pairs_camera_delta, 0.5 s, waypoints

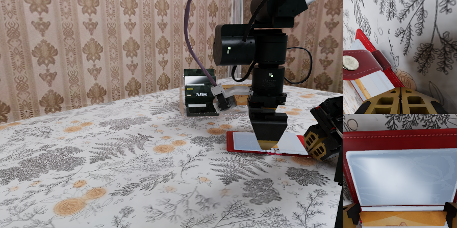R 182 39 562, 2 96 30, 20 -29 93, 86. L 258 64 512, -29 57 77, 35 81 -47, 0. Camera 228, 0 -95 -30

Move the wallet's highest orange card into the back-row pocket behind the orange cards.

R: position x=+2 y=-2 z=-1 rotation rx=+0.4 ry=+0.4 rz=-0.4 grip=+6 | L: position x=-2 y=+8 z=-4 rotation rx=-2.3 ry=+0.2 rz=+0.3
